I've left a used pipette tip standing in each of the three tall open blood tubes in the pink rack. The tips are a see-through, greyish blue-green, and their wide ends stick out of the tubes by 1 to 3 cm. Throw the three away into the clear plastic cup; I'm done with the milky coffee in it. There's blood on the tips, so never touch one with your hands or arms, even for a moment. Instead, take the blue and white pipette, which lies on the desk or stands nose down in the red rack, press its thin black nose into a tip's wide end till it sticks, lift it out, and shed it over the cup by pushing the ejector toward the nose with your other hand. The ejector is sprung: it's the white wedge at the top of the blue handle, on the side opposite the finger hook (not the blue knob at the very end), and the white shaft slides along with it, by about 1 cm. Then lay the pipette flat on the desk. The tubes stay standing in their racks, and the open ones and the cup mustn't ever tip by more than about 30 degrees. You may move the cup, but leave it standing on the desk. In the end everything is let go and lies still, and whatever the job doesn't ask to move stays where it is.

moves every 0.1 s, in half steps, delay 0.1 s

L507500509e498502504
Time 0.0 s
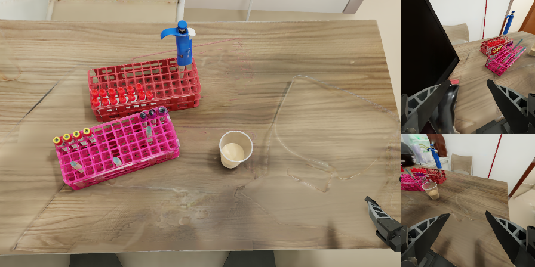C568 R593674299466555576591499542082e565659192 L393674290525556579595502468083e433660189

L528498534500508502500e491506515
L555494566502516504500e482512531
L582484592504522506500e473516546
L603476604503526508500e468518556
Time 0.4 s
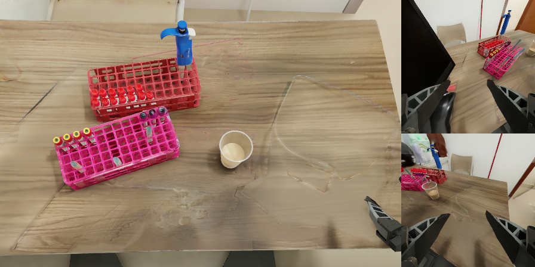C568 R593674299466555576591499542082e565659192 L403673301530557576592504461083e430662194

L619466607505528512500e465516566
L627456602509530517500e465514570
L632452588511530521500e465510570
L625452571511526521500e465504566
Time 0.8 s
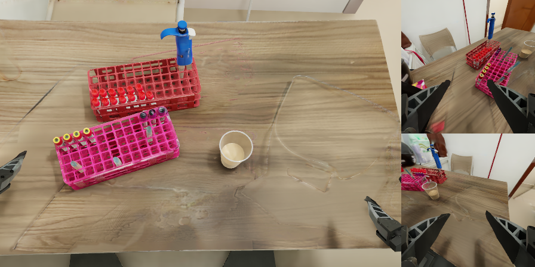C568 R593674299466555576591499542082e565659192 L427667320538559572581516444083e424664205

L612454552511522521500e470500560
L594460537511518519500e474498552
L570468525509514515500e481498541
L541480513505510508500e488498525
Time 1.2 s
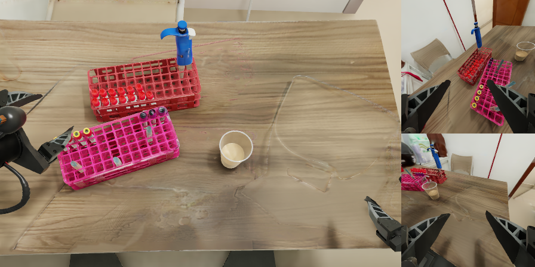C568 R593674299466555576591499542082e565659192 L446660328539559570571529436083e419664215

L518490505504504504500e493498512
L504496502
hold
hold
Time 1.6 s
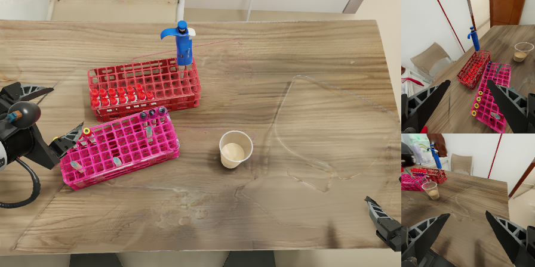C568 R593674299466555576591499542082e565659192 L448658329539559571569531435083e418664217

hold
L504502504500502502500e500500504
L511504513504506506500e501502514
L526506524507512511500e504504524
L542508535511518517500e505504538
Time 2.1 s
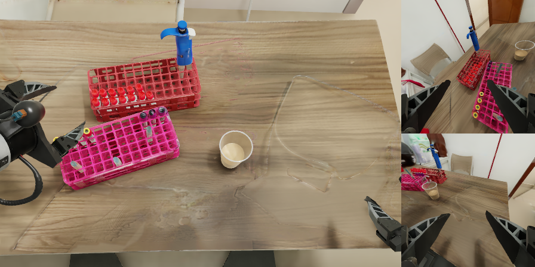C568 R593674299466555576591499542082e565659192 L450659331540559570565536433083e418664220

L555510546514526525500e508504553
L568512553518532531500e509504563
L584512554519536538500e511500571
L594512555523540546500e512496577
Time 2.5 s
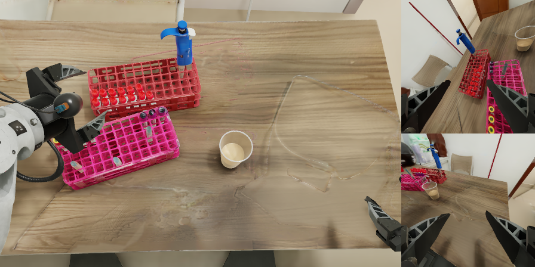C568 R593674299466555576591499542082e565659192 L463663341540560569539557427083e419665231

L602512554526546552500e514490583
L605514548526550558500e514484585
L601516543527552564500e514478587
L595516539531554570500e514472585
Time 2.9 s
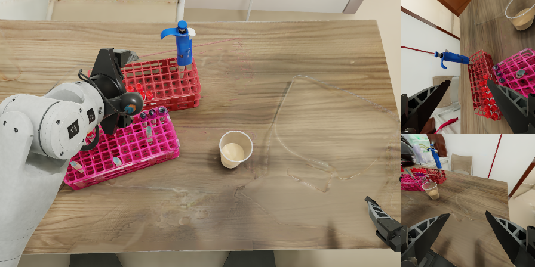C568 R593674299466555576591499542082e565659192 L483667351537564567485575436083e422662247

L584518536531552574500e514468583
L570516533531550576500e514462579
L554514534530548578500e513460573
L538512535530544578500e513458567
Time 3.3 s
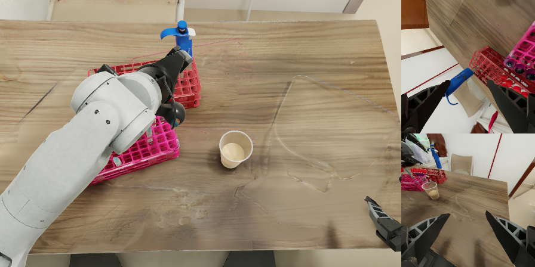C568 R593674299466555576591499542082e565659192 L497672358525567570426560469083e424655262

L524508534529538574500e512458561
L512504533525530568500e510458553
L504498532524524562500e509462545
L498494528518520551500e507468535
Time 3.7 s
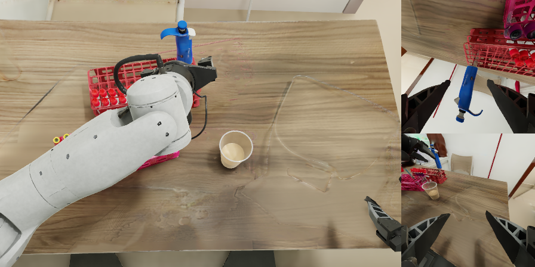C568 R593674299466555576591499542082e565659192 L499674363511563577403524495083e426649271

L496492522513514537500e504476524
L495492516509508521500e503486514
L500498506503502508500e502494506
hold
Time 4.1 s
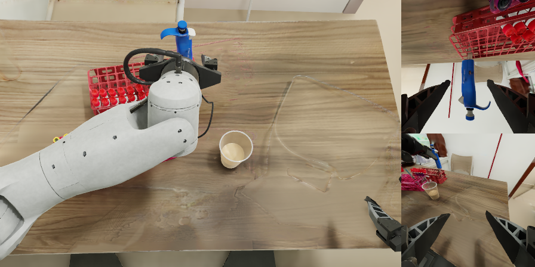C568 R593674299466555576591499542082e565659192 L499673367504558581400501505083e427645276

hold
hold
hold
L499502508500500502477
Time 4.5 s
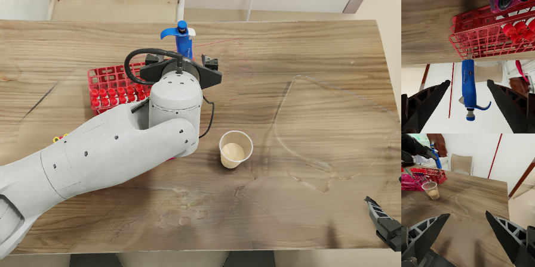C568 R593674299466555576591499542082e565659192 L499673367504558581400501504083e427644276

L499506512500500502477
L501508514502500500487
L503508512
L501508510
